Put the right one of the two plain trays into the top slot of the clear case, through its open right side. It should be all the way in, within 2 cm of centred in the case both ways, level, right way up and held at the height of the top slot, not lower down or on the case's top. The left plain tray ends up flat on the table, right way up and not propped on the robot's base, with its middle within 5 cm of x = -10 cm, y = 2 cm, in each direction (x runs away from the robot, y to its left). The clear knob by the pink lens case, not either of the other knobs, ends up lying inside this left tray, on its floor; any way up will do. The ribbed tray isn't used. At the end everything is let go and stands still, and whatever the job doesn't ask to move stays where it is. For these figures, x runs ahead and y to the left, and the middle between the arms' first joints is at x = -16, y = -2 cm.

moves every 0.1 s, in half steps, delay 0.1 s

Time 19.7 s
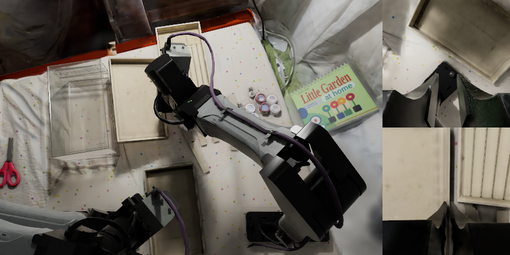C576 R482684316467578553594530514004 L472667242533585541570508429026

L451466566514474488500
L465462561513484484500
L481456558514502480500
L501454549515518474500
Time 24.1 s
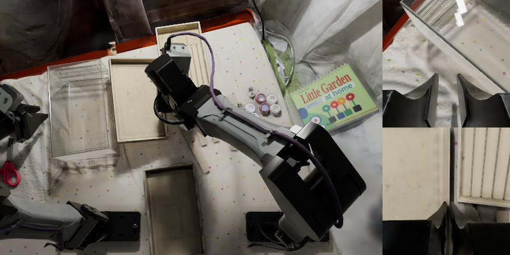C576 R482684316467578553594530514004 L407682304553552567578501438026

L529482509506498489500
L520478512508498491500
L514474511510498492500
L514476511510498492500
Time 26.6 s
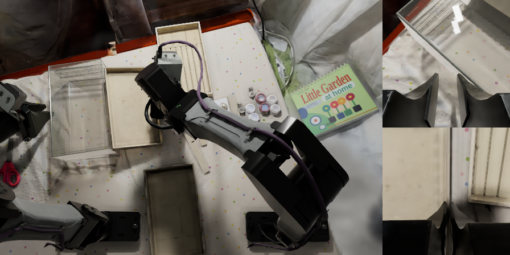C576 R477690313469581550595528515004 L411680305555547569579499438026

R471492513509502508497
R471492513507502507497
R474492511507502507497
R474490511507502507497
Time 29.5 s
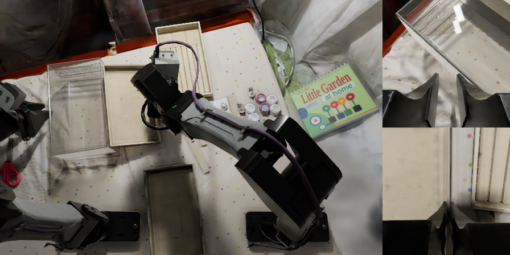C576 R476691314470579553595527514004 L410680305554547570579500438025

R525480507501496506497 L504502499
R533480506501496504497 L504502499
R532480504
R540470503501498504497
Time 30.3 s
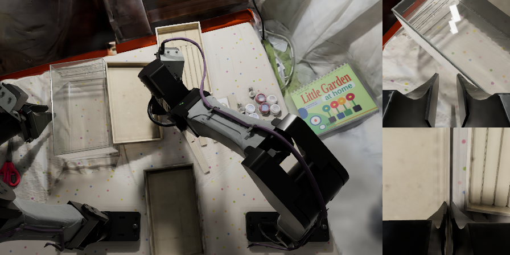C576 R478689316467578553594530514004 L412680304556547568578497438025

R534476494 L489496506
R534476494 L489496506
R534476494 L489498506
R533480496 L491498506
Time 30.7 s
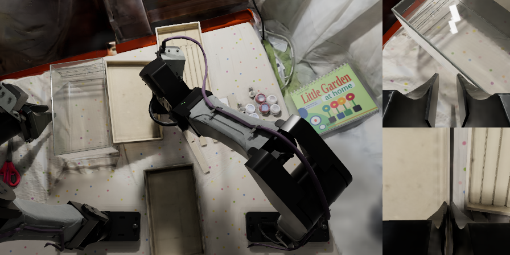C576 R478687316465577553593533515004 L412680304556547568578497438025

R531494496499500494497 L489498506
R524508492497500491497 L491498506
R518518489496498491497 L491498506
R514516490496500491497 L491498506
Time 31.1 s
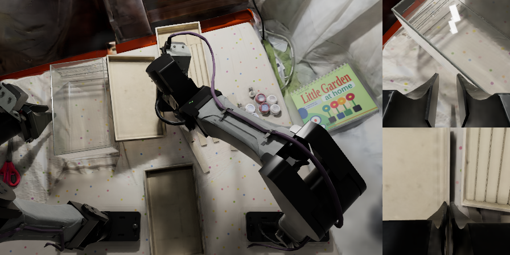C576 R481684317464576554593533515004 L412680304556547568578497438025

R510510492497500493497 L491498506
R507508495 L491498506
R505504497 L491498504
R502504498 L493498503
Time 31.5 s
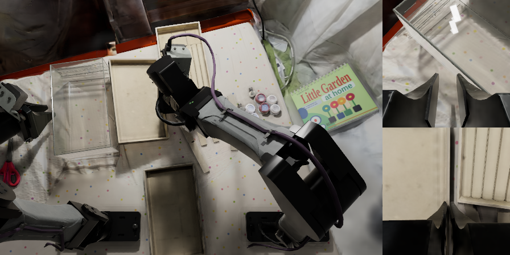C576 R482685315466578553594531515004 L412680305555547569579498438025

L496500501
hold
hold
hold
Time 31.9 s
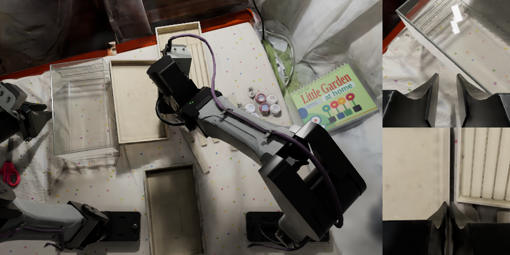C576 R482686315466578553594531515004 L411680305555547569579499438025

hold
R498500502498502502497 L500500502
R496498501496504501497
R491498503 L502500502
R487496506499504504497 L506500501
R480492509 L508500499
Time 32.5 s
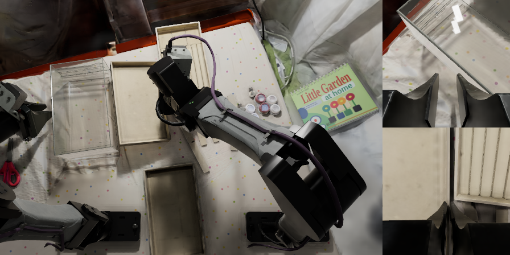C576 R483686315467579552594530515004 L411680305555547569579500438025

R478492510501504504497 L510500500
R475492512501504504497 L513500498
R472492511 L513500496
R472494509 L513500496
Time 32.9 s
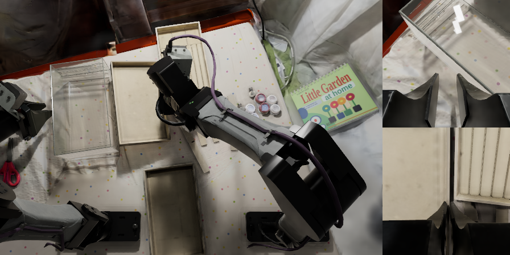C576 R482686315467579552594530515004 L411680306554547569579500438025

R470498507 L513500496
R475500506 L513500496
R476502508 L513500494
R480502509 L509500496
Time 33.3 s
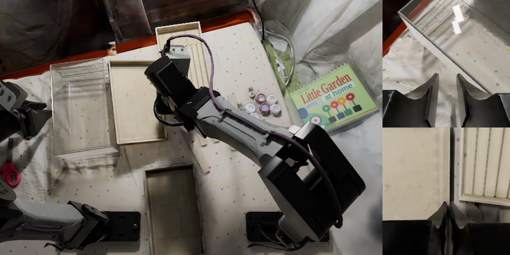C576 R481685315466578552594531515004 L412680305555547569579499438025

R480502509 L505500497
R480502509
R480502509
R484502507
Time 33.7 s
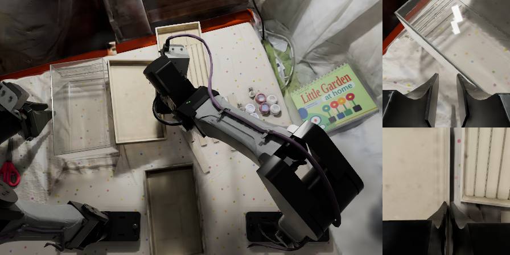C576 R480685316466578553594531514004 L412680305555547569579499438025

R491500503
R496498501
hold
hold
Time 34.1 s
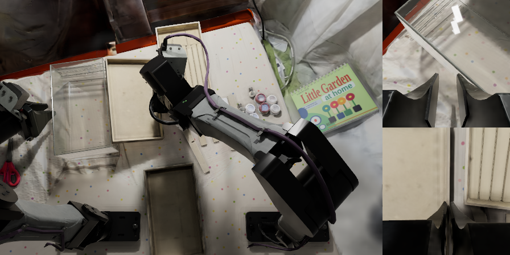C576 R479685316467578553594531513004 L412680305555547569579499438025

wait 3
R498502500500496500497
R494502499
R492504499
R490504498
R490504498
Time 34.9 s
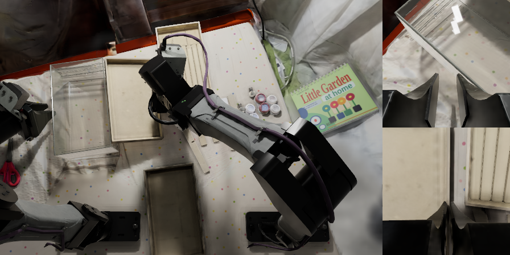C576 R478686316467578552594531513004 L412680305555547569579499438025

R490506500
R490506500
R489504502
R489504502
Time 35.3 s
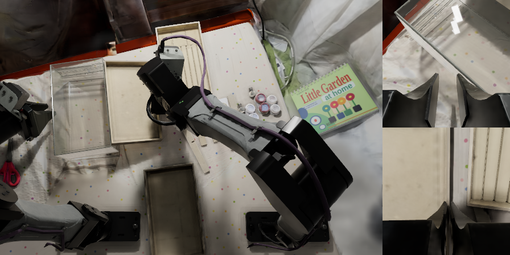C576 R478688315467579552594530514004 L412680305555547569579499438025

R489502504
R489502504
R489504502
R489504504
R491502503
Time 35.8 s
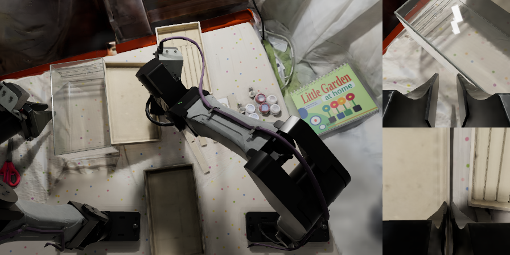C576 R477688315467579551594530514004 L412680305555547569579499438025

R491502503
R491502504
R491502503
R491502503
R491502503
R494500501
hold
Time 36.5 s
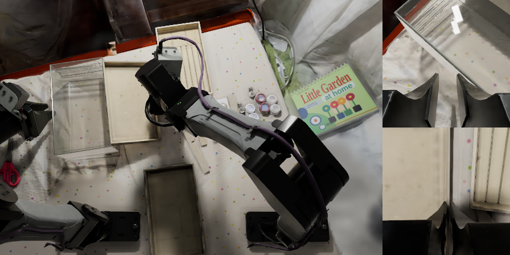C576 R476688315467578552594531514004 L412680305555547569579499438025

hold
R500502498500498498497
R504500499501498494497
R504498499501498492497
R504494499502500488497
R506490499503500484497
R506488499501500482497
R506486499502498480497
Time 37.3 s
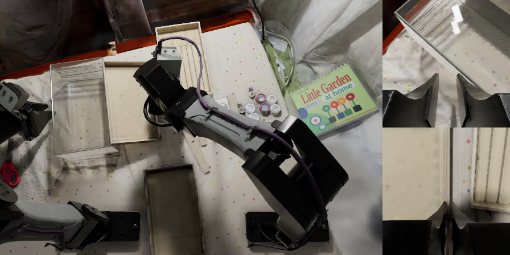C576 R477688315468579553595529514004 L412680305555547569579499438025

R507486497502498480497
R507484497502498480497
R507484495502498480497
R507484495502498480497
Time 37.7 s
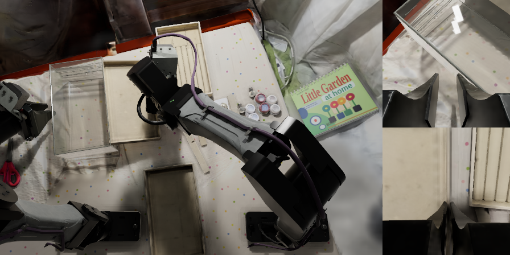C576 R477686316474580554597522514004 L412680305555547569579500438025

R505486495502498480497
R505486495501498482497
R505486495501498482497
R505486495499498482497
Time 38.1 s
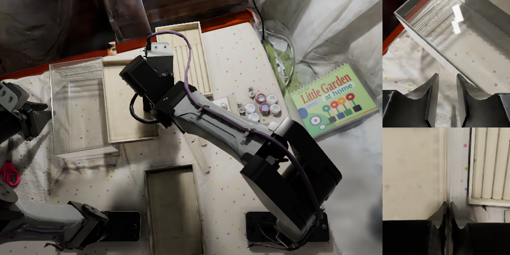C576 R477684316479581555598516514004 L412680305555547569579500438025

R503484494500498480497
R503484492500498480497
R504486491499498482497
R502486490499498484497
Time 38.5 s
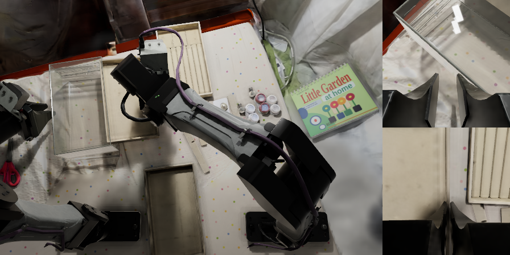C576 R476682316484581556598510515004 L412680305555547569579500438025

R499486492499498486497
R499488492499498486497
R497488491498498487497
R502490490498498489497
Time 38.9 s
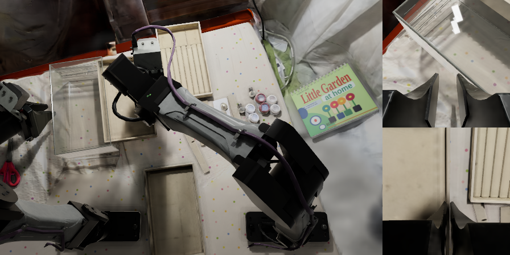C576 R474680316487581557599505516004 L412680305555547569579499438025

R506494489497500491497
R508494489495500493497
R510494490495500493497
R510494490495500493497
R510494490495500493497
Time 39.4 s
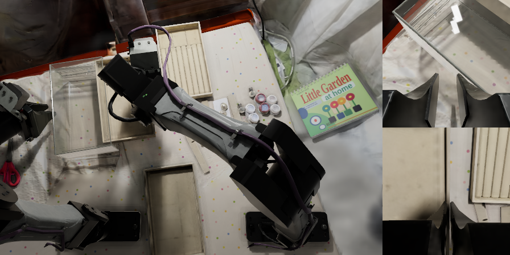C576 R473680316488581558599504516004 L412680305555547569579499438025

R510496492495500495497
R512498492495500495497
R509500494 L497500504
R509500494 L495500503
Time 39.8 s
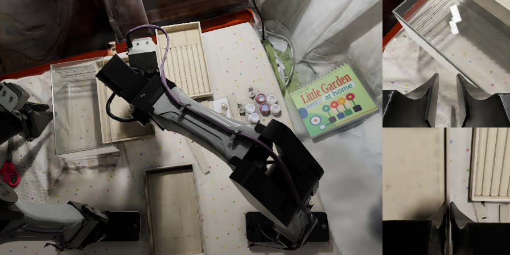C576 R474679316489581557599502516004 L413680305556547569578498438025

R507500495 L495500503
R507500495 L493500503
R505500497 L493500503
R505500497 L494500501
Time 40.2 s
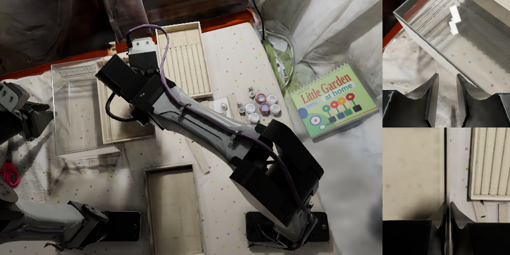C576 R474679316489581557599501516004 L413680305556547569578498438025

L494500501
R504500499 L494500501
R504500499 L494500501
R504500499 L494500501
R504500499 L496500501
R504500499 L496500501
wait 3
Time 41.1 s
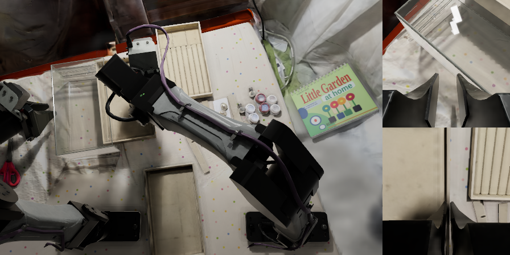C576 R474679316490582557599501516004 L413680305555547569578499438025

R503500496498502498497
R501500492499502494497
R494498491499502494497
R483498491
R473500493
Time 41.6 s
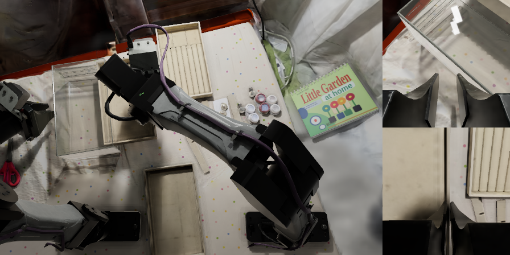C576 R475678314492583555599499515004 L413680305555547569578499438025

R466502498
R461504503506500503497
R464502506508500503497
R464504508507500505497
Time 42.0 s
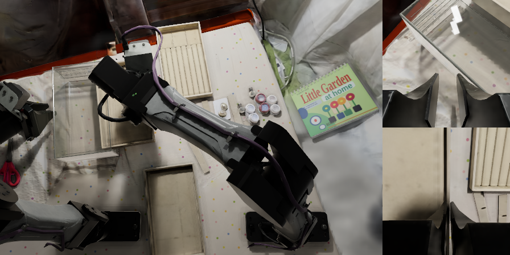C576 R473678312493584554599498516004 L413680305555547569578499438025

R460502509507500505497
R461502511509500506497
R463502512509500506497
R470502511509500506497
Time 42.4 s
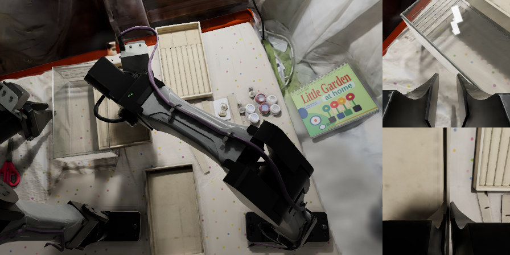C576 R471678312493584553599498516004 L412680305555547569578499438025

R473502515509500506497
R473502515509500506497
R473502515509500506497
R475502514509500506497
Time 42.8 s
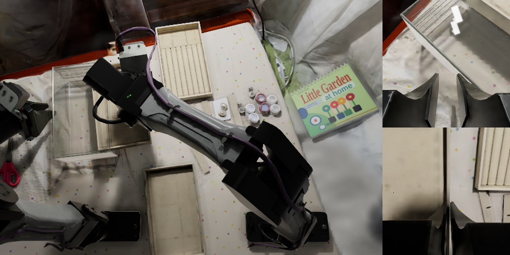C576 R471678312492584553599498517004 L412680305555547569578499438025

R481500515508502503497
R487500514508502503497
R494500513506502501497
R498498510
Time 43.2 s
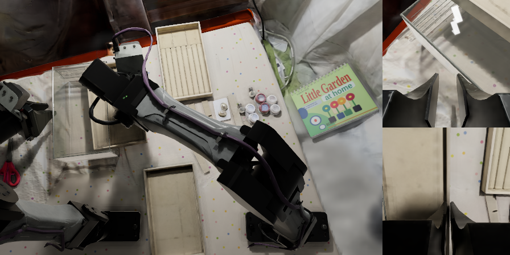C576 R468679312490583554598500517004 L412680305555547569578499438025

R501498508
R501498508
R501498508
R501498506
R501498504
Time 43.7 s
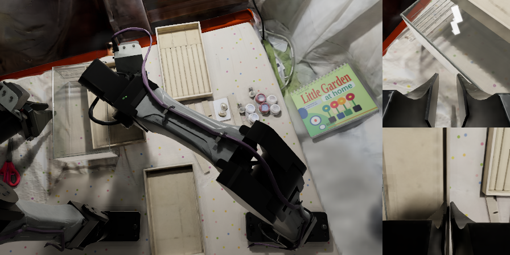C576 R468679313490583555599500517004 L412680305555547569578499438025

R503500505
R503500505
R504498503
R502500502
R502500502
R502500502
R502500502
hold
R504500499500504500497
R507500497498506500497
R505500495498508500497
R505500493496508499497
R502500490496508499497
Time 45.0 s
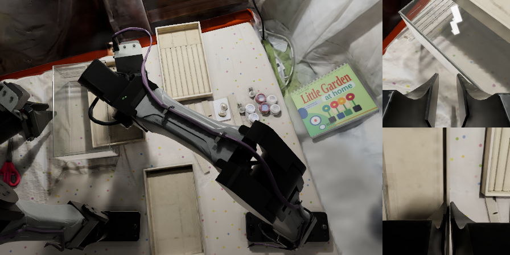C576 R468679314492582557599500515004 L413680305555547569578499438025

R500498488494506499497
R501498486494504499497
R503498484494502499497
R505498485494502499497
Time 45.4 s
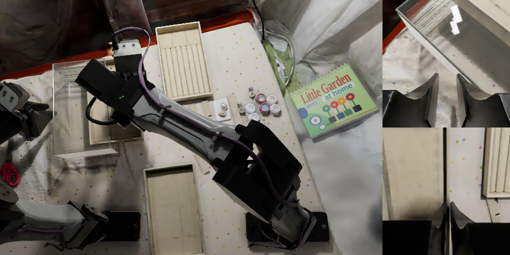C576 R467679314493581558599500513004 L413680305555547569578499438025

R505498485492502499497
R505498485492502499497
R505498483492502499497
R505498483494500499497
R505498485494498499497
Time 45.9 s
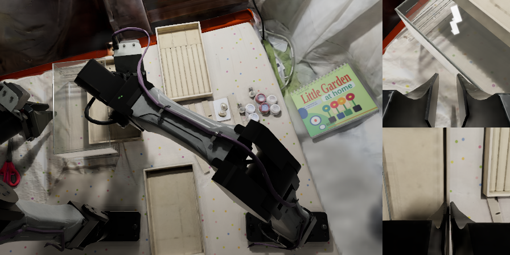C576 R467679314494581558599500511004 L413680305555547569578499438025

R504498487494498499497
R504498487494498499497
R502498488494496499497
R502498490
